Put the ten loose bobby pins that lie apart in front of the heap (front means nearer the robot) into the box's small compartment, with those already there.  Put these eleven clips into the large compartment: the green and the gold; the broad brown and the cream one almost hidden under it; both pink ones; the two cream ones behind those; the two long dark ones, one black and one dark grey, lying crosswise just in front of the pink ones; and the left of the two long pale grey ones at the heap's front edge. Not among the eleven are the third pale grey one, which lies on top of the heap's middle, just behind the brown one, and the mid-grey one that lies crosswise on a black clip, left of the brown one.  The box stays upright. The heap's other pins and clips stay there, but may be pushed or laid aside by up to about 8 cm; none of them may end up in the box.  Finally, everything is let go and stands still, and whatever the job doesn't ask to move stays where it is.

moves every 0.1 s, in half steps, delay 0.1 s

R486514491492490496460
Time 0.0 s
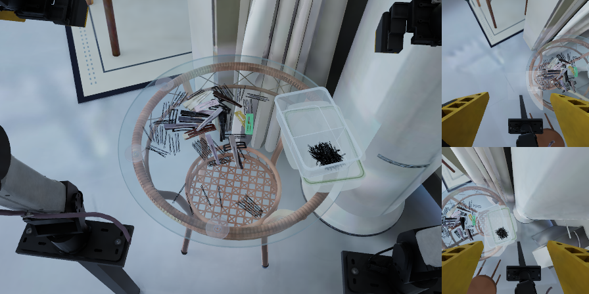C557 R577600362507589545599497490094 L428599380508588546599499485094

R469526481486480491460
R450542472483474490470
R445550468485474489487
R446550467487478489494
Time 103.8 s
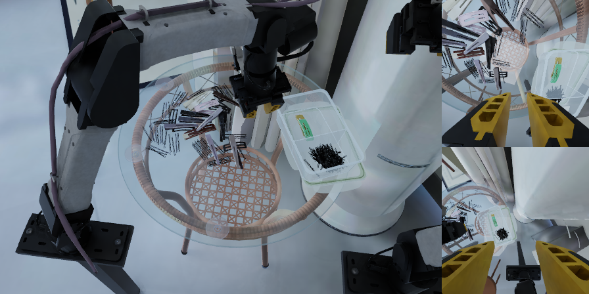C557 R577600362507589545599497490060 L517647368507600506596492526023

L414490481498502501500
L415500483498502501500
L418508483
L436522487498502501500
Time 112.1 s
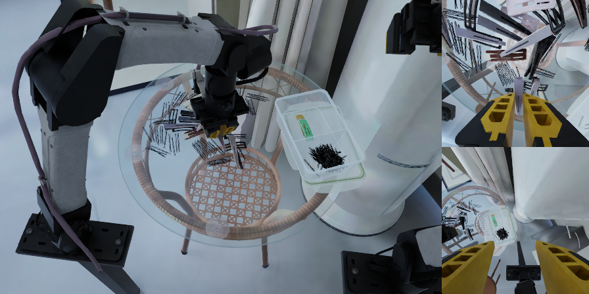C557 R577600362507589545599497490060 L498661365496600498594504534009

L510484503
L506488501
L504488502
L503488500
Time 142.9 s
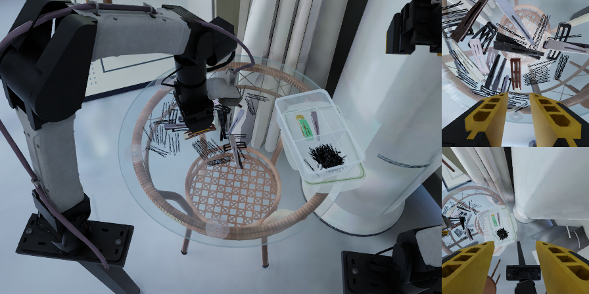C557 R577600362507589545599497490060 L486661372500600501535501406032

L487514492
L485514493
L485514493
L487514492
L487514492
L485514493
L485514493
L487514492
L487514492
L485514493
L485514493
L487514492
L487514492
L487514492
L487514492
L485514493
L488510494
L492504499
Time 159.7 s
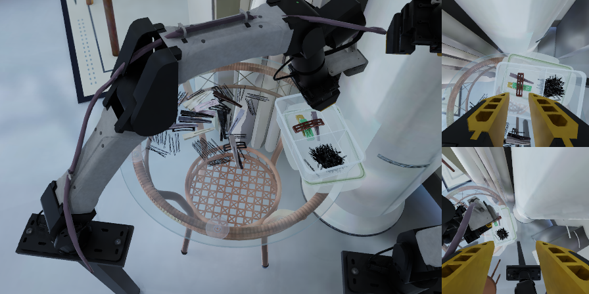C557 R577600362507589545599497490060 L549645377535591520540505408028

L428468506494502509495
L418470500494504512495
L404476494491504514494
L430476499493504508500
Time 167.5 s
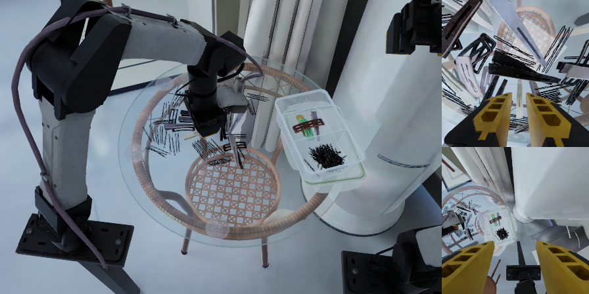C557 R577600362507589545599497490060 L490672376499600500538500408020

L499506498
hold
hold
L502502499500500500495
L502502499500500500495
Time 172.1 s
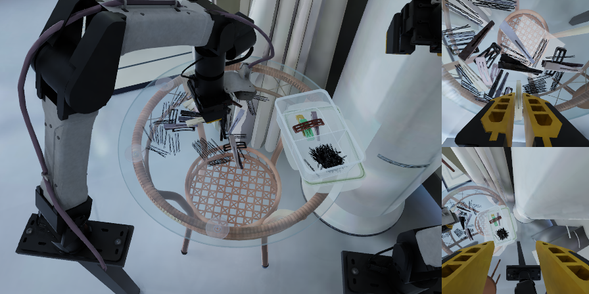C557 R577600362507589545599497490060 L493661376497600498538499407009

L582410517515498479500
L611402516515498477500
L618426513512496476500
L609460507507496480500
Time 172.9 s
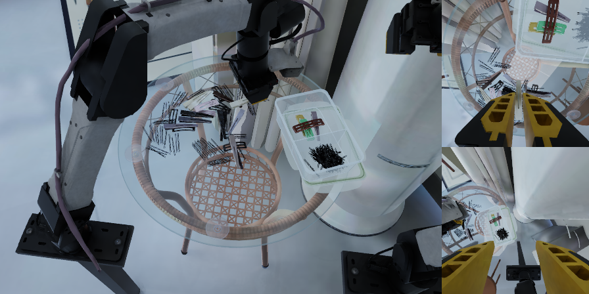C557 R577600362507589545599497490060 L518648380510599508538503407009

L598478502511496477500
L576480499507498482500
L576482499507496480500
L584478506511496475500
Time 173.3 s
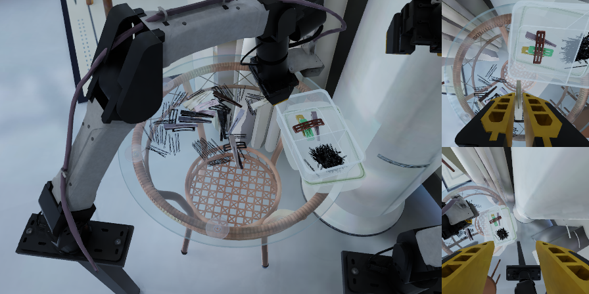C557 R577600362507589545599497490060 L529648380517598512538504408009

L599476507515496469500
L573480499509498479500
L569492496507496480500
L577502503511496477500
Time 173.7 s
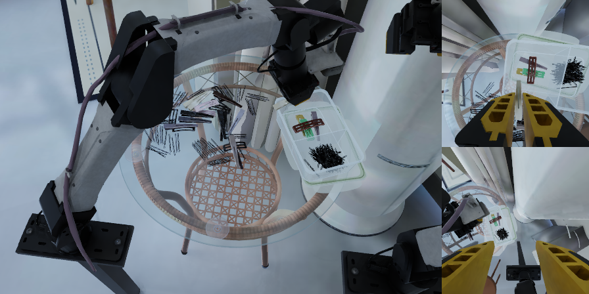C557 R577600362507589545599497490060 L541649381528594518539506408009

L585508505510496476500
L558534495505496489500
L534546495499496498500
L517542500
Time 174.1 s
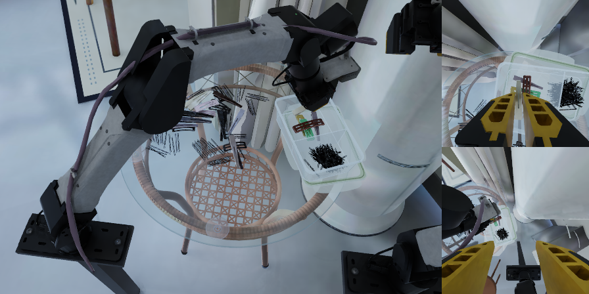C557 R577600362507589545599497490060 L552654381536591521540505408009

L511534502498496501500
L507530500498498504500
L503530498496498508500
L504526499496498508500
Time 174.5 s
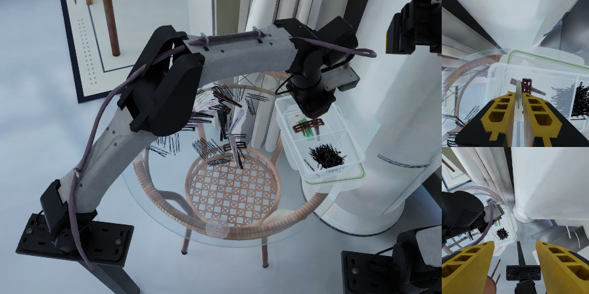C557 R577600362507589545599497490060 L552661381533592519540504409009

L511510502498498504500
L516496505
L514496505502498499500
L511488502
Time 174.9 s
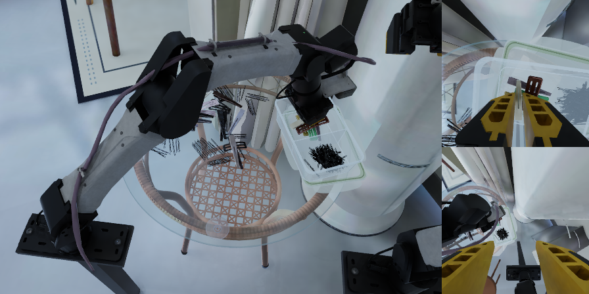C557 R577600362507589545599497490060 L552666381529594517540504409009

L511482502
L511482502
L512480503
L512480503
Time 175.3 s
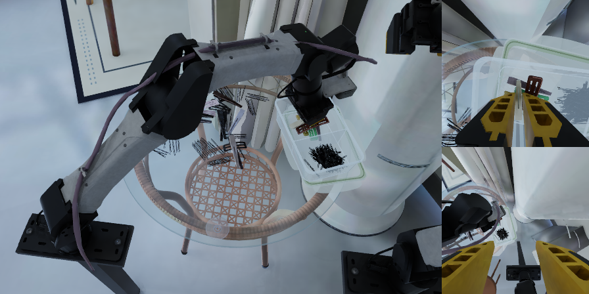C557 R577600362507589545599497490060 L552666381528595516540504408009

L512480503
L512482503
L512482503
L511484502
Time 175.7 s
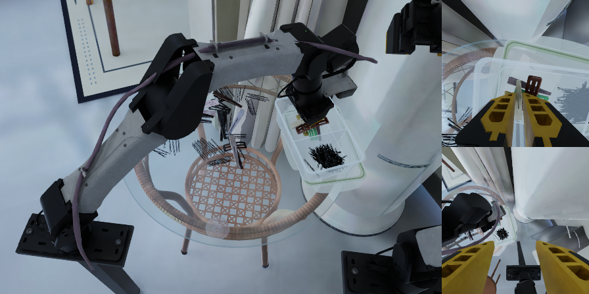C557 R577600362507589545599497490060 L552665381528595516540504409009

L511482502
L511482502
L511484502
L511484502
L511484502
L511484502
L510484503
L511482502
L510484503
L511484502
L510486503
L510486503
L508486501
L508488501
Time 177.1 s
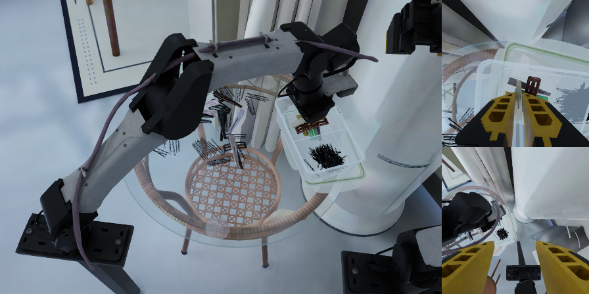C557 R577600362507589545599497490060 L552665381529594516541504409009

L508488501
L508488501
L508490501
L507490500
L506492501
L504492499
L506492501
L504492499502500499514
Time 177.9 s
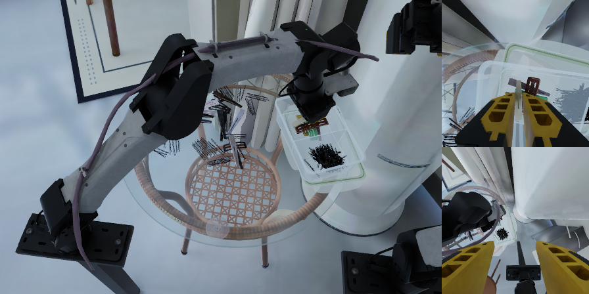C557 R577600362507589545599497490060 L553664381529594517541504409009

L506492501502500499509
L506492501
L506492501
L504494499
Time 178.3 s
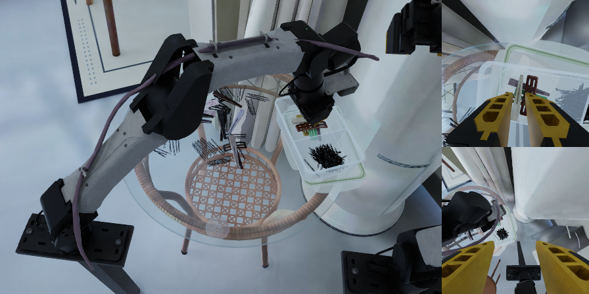C557 R577600362507589545599497490060 L553664381529594517541504409018

L504494499
L504494499
L506456501506500488500
L508416501513500478500
L496376501514498475500
L484328502516498474500
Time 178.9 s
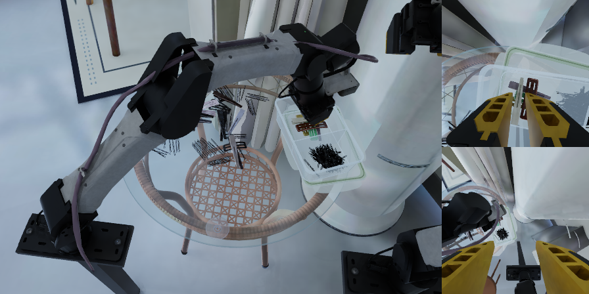C557 R577600362507589545599497490060 L553663382532593518541504409018

L491346504515498477500
L460388507506498491500
L433434510499498506500
L420448519495498511500
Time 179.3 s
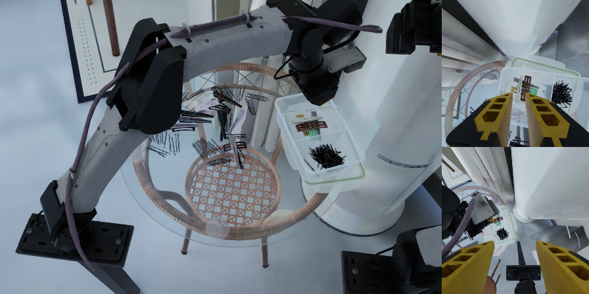C557 R577600362507589545599497490060 L551647381537590522542505409018

L413446526497500510509
L412446525497502510509
L414450521496504508500
L441456511498504504500
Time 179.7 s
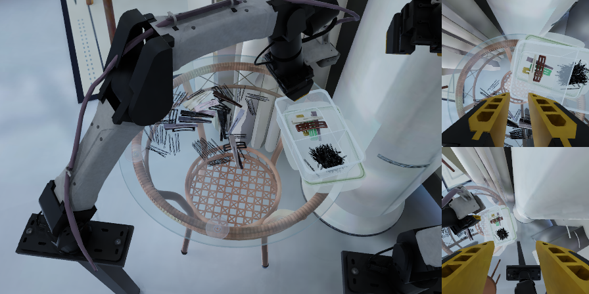C557 R577600362507589545599497490060 L537646385525595518544505410026

L440466509496504505500
L429474505491506509500
L414474511490504510500
L435470510495504504500
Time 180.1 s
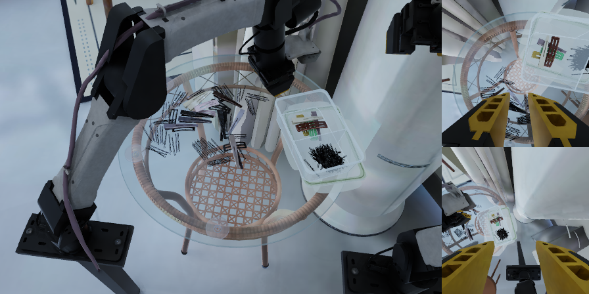C557 R577600362507589545599497490060 L526647387516598512543504410026

L437468509498504501500
L429470505498506501500
L415474505497506502500
L434472508
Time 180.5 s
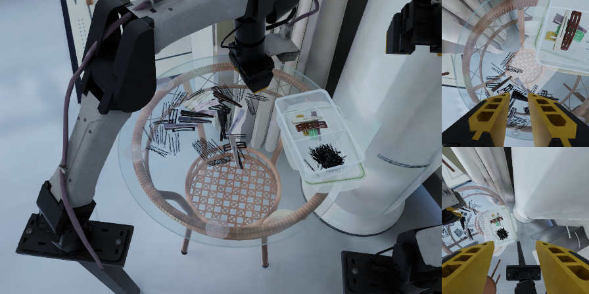C557 R577600362507589545599497490060 L515648389510599509544503410026

L436476507498504501500
L431484504497504502500
L416490504496504505500
L435484506
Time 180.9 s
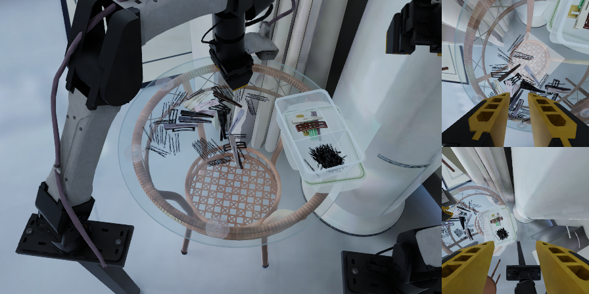C557 R577600362507589545599497490060 L504650392506600505544502410026

L446496505500504503500
L455508503500506503500
L455516503501504504500
L466502505
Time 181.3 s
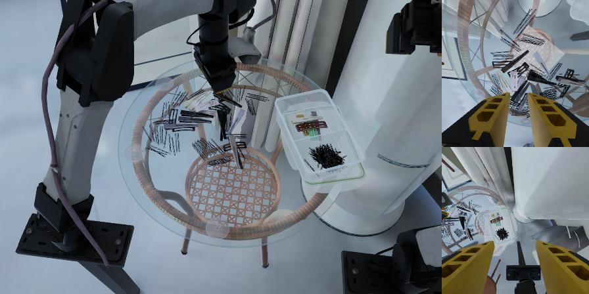C557 R577600362507589545599497490060 L496654393502600501544500410026

L477500502501502502500
L486502501
L487512499500502500500
L486514498
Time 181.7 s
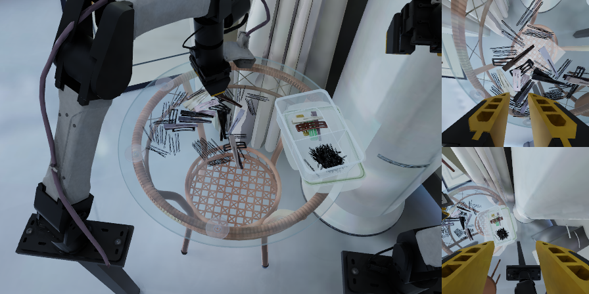C557 R577600362507589545599497490060 L494657393501600501544500410026

L486512498498502501500
L486516498
L486518498497502502500
L486522498
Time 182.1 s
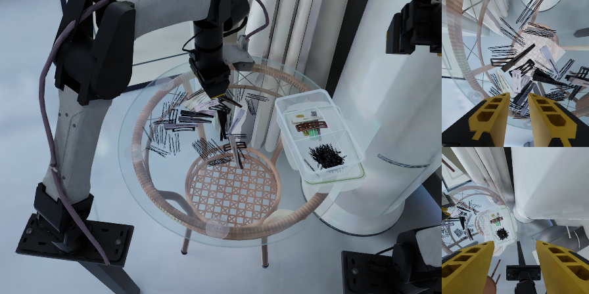C557 R577600362507589545599497490060 L493659393501600501543500410026

L485524496
L485522496496500505500
L486516495496500505500
L488512497
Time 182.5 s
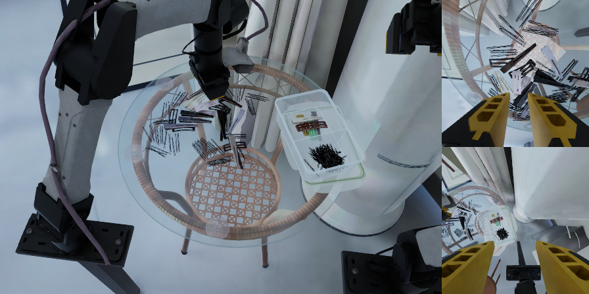C557 R577600362507589545599497490060 L493660393500600500543500410026

L488508497
L488508497
L488508497
L488508497
L488508497
L488508497
L489508498
L493504500
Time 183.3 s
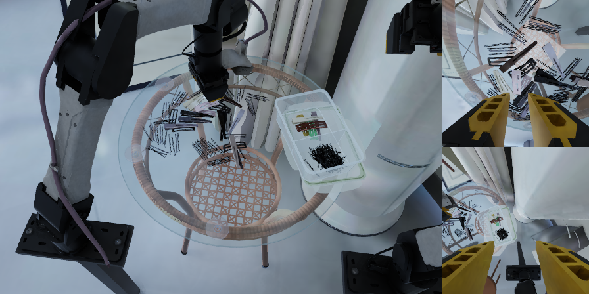C557 R577600362507589545599497490060 L492661393499600499543500410026

L496502501
hold
hold
L497514502
L498526504
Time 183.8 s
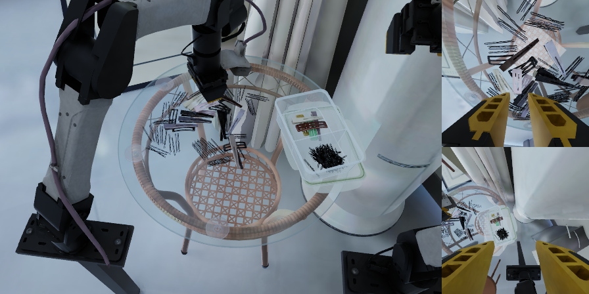C557 R577600362507589545599497490060 L492662393499600499543500410026

L497524502
L496526501498498501500
L497524500
L497524500
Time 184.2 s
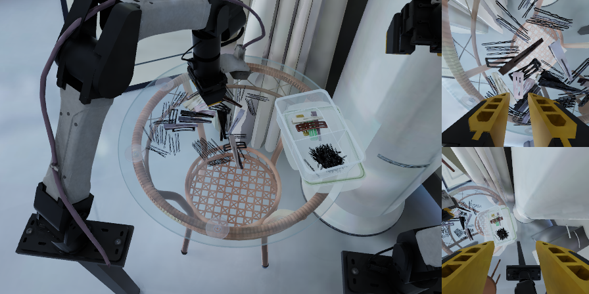C557 R577600362507589545599497490060 L492666393499600500543500410026

L497522500
L497520500
L498520501
L497520500
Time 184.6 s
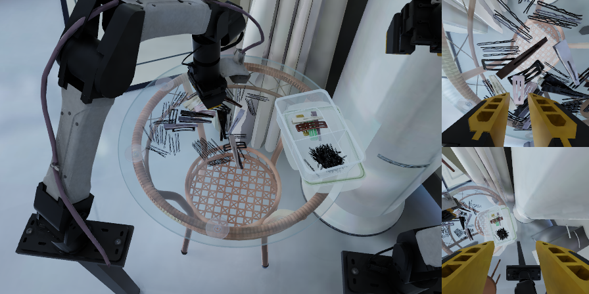C557 R577600362507589545599497490060 L492669393499600500543500410026

L497518500
L497512500
L498508501
L498504501
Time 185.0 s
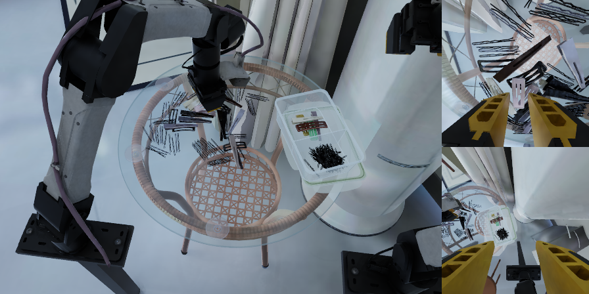C557 R577600362507589545599497490060 L491671393499600499543500410026

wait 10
L500500500499500498495
L502500499500500500495
L502500499500500500494
L502500499500500500494
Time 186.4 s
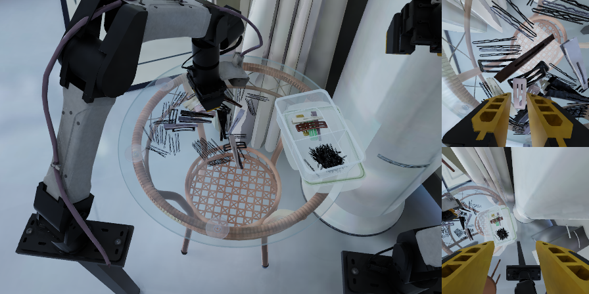C557 R577600362507589545599497490060 L491671394499600499544500410021

L502500499500500500494
L502500499500500500494
L502500499499500498495
L502500499499500498495
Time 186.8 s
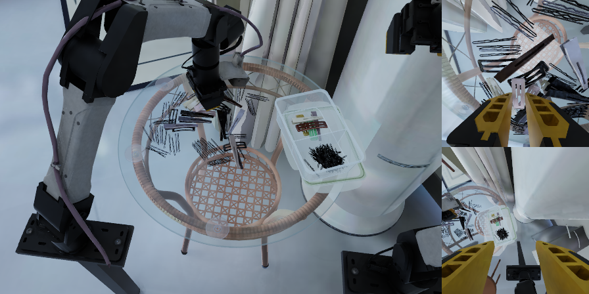C557 R577600362507589545599497490060 L491671394499600499544500410017

L503478500500500500507
L504456502
L514432505
L529412516505500494500
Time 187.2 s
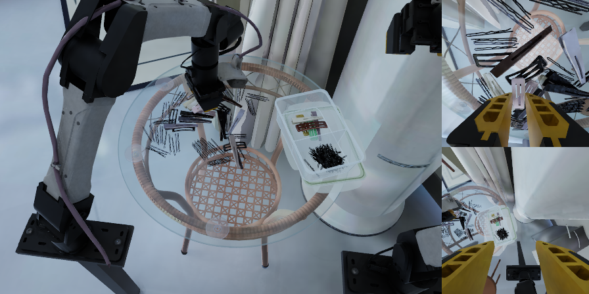C557 R577600362507589545599497490060 L490670392496600496544498410017

L539418516509500491500
L543434511508500494500
L534458502506500495500
L528474502505500496500
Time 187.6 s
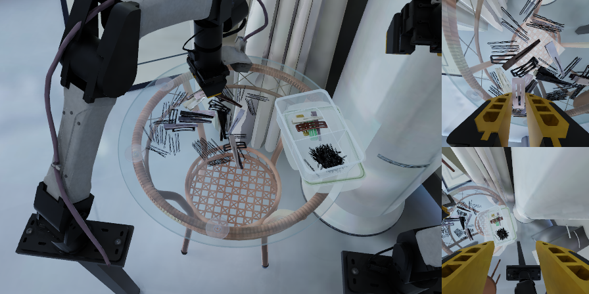C557 R577600362507589545599497490060 L493660394497600497545499411017

L518482501
L516482505
L516482505504502495500
L516480505504502495500
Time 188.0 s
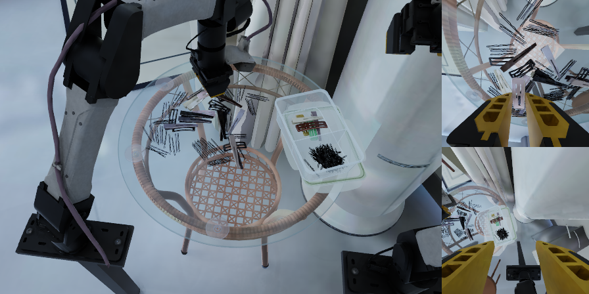C557 R577600362507589545599497490060 L494659393497600497545499411017

L515480504504502495500
L514480505505502496500
L514480505505502496500
L514480505505502496500
L515480504504502495500
L515480504504502495500
L512484503504502495500
L512484503
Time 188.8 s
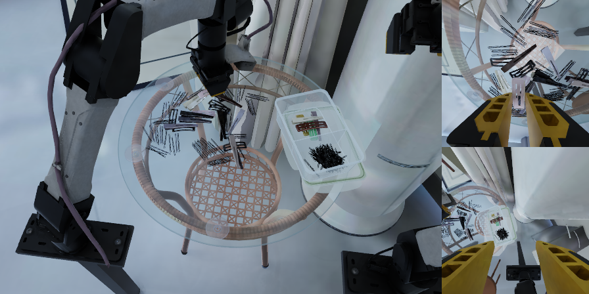C557 R577600362507589545599497490060 L494659394498600498545499411017

L511484502
L511484502
L512484503
L511484502
L512484503
L511484502
L511484502
L511484502
L511484502
L511484502
L511484505
L528462502507498492500
L546442499509496489500
L569436492509494486500
L581444483508494484500
L583456479505492484500
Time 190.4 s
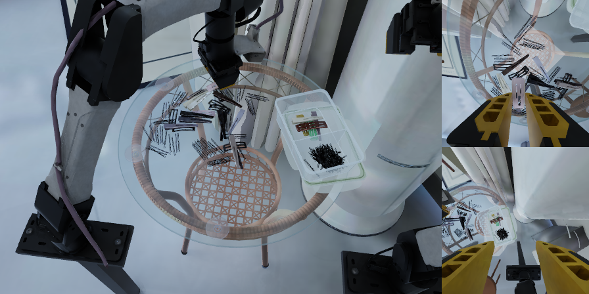C557 R577600362507589545599497490060 L501651394502600503546502411017

L586476472504490485500
L588488471503490483500
L588492468503490483500
L593494472505490479500
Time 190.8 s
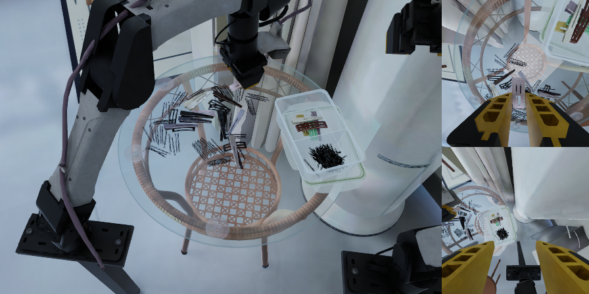C557 R577600362507589545599497490060 L514647389507599507548503412017

L595494470506490478500
L592494470505490476500
L591492468505490476500
L591492468505490476500
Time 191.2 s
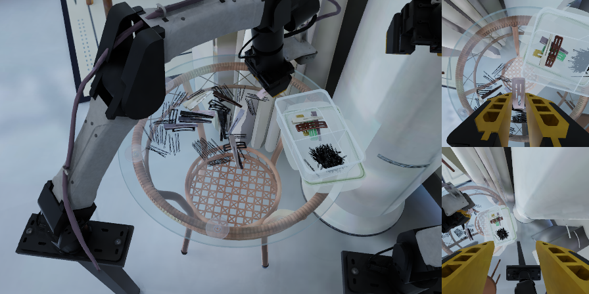C557 R577600362507589545599497490060 L528648385517598513551503414017

L588494468505490476500
L586508469503490478500
L582518470501490482500
L572530473499490486500
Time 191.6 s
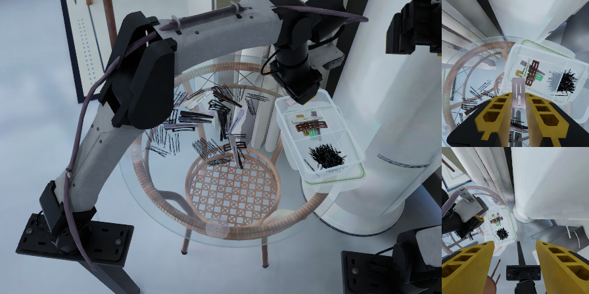C557 R577600362507589545599497490060 L543647380530594519554500416017

L546550481496492495500
L524554492496492501500
L507554500495494506500
L503548500495494506500
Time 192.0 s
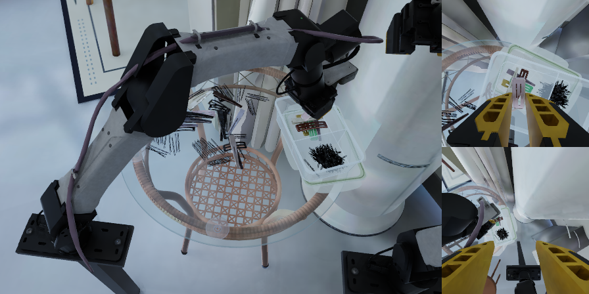C557 R577600362507589545599497490060 L551655377532593518556497417017

L501542502496496505500
L504530502496498505500
L504524502
L504522502498500504500
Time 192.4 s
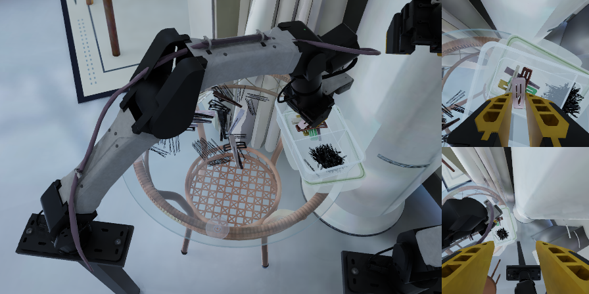C557 R577600362507589545599497490060 L550662377528595515558497418017

L504514502498500504500
L505508504
L508494504
L505482504
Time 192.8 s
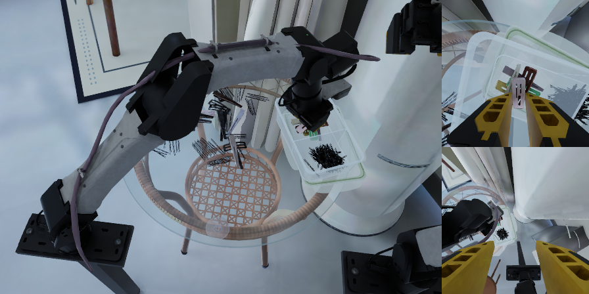C557 R577600362507589545599497490060 L550666377525596514558497418017

L508480504
L505486504
L505490504
L504494502
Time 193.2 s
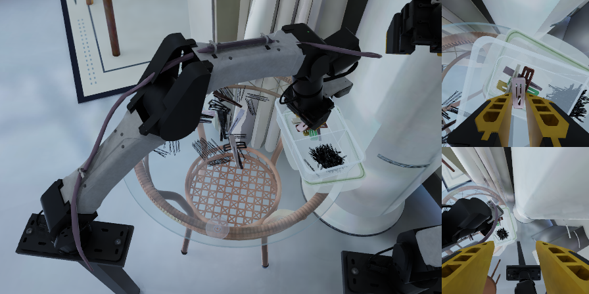C557 R577600362507589545599497490060 L550664377525596514558497418017

L504494502
L504494502
L504494502
L504494502
L504494502
L504494502
L504494502
L504494502
L502496503
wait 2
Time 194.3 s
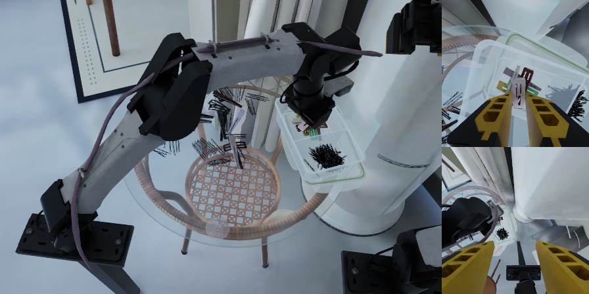C557 R577600362507589545599497490060 L551664377525596514558497418017

L501500502500500500514
L501498502500500500509
hold
hold
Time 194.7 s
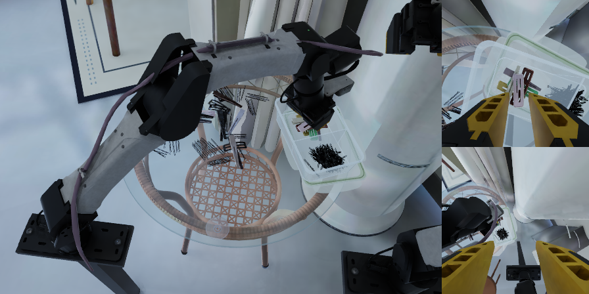C557 R577600362507589545599497490060 L551663377526596514558497418027

hold
hold
hold
L503468500506500491500
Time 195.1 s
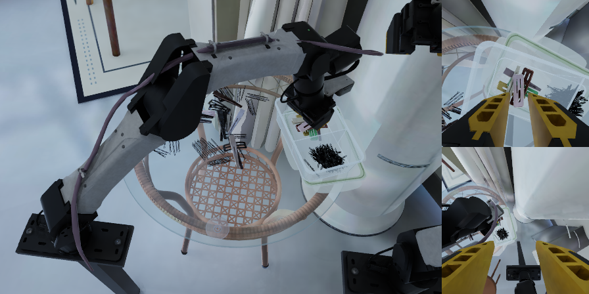C557 R577600362507589545599497490060 L551663377525596514558497418026

L504432502510500483500
L494388502513498478500
L485338503514496472500
L489352505514496475500
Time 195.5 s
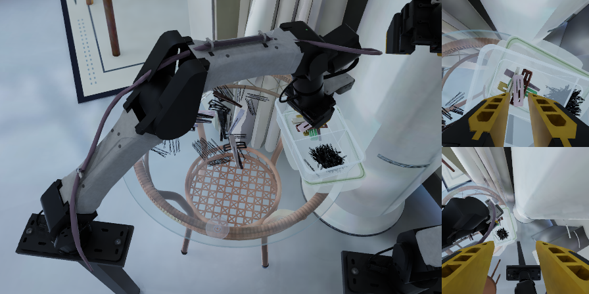C557 R577600362507589545599497490060 L551659377529594516558496418026

L463392510506496488500
L433442517498494504500
L414462525494494512500
L409464532494496512510
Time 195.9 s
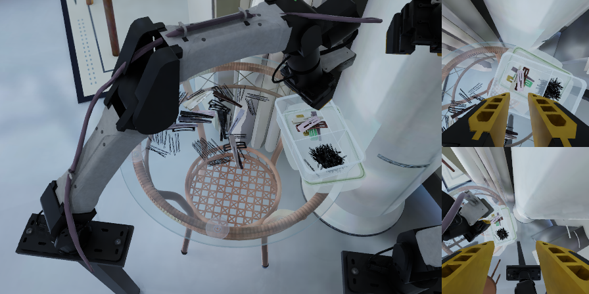C557 R577600362507589545599497490060 L546647378531593518560496420026

L411460528493498510510
L415462523494500509505
L417466521493500508500
L415468520493502508500
